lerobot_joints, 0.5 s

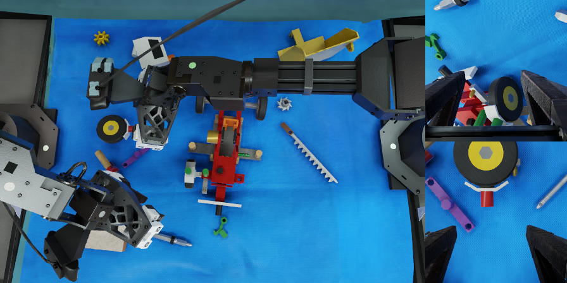R joints -6 41 -30 8 51 -8, 41 160 82, -6 47 -88, 100 0 -6, 61. L joints -25 -5 38 7 36 99, -138 135 88, -9 -38 -92, 62 71 -35, 50. Camera -136 20 657, 23 -1 -97, 1 -100 1
{"right_j1.pos": -5.7, "right_j2.pos": 40.7, "right_j3.pos": -29.5, "right_j4.pos": 7.6, "right_j5.pos": 50.8, "right_j6.pos": -8.4, "right_grip.pos": 97, "left_j1.pos": -25.1, "left_j2.pos": -5.4, "left_j3.pos": 37.5, "left_j4.pos": 6.8, "left_j5.pos": 36.1, "left_j6.pos": 99.4, "left_grip.pos": 78}

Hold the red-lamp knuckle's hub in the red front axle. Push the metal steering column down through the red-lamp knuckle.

{"right_j1.pos": -5.5, "right_j2.pos": 41.1, "right_j3.pos": -30.7, "right_j4.pos": 8.3, "right_j5.pos": 50.1, "right_j6.pos": -8.5, "right_grip.pos": 99, "left_j1.pos": -28.7, "left_j2.pos": -4.5, "left_j3.pos": 38.2, "left_j4.pos": 7.3, "left_j5.pos": 36.9, "left_j6.pos": 118.3, "left_grip.pos": 92}
